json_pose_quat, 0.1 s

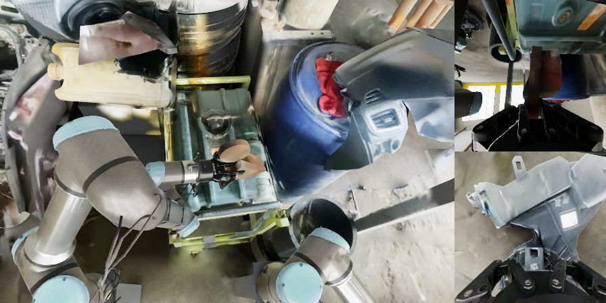R -242 -693 101, 6 1 -100, -33 94 -1, 76. L 385 -182 859, 18 -95 -26, 98 17 5, 27. Camera 12 -9 1707, 46 -14 -88, -6 -99 12
{"right": {"position": [-0.242, -0.693, 0.101], "rotation": [0.030, -0.169, 0.985, 0.002], "gripper": 0.076}, "left": {"position": [0.385, -0.182, 0.859], "rotation": [0.478, 0.521, 0.597, -0.379], "gripper": 0.027}}

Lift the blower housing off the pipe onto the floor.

{"right": {"position": [-0.240, -0.690, 0.100], "rotation": [0.034, -0.169, 0.985, 0.003], "gripper": 0.075}, "left": {"position": [0.375, -0.194, 0.860], "rotation": [0.477, 0.531, 0.586, -0.384], "gripper": 0.000}}
